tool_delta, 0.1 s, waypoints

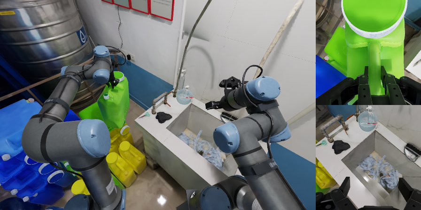R 308 518 444, -2 87 49, 100 1 3, 88. L -333 623 734, -14 96 23, 98 16 -9, 24. Camera 939, 1 75 67, 100 -1 0

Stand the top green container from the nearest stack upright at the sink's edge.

L489499469493501498476
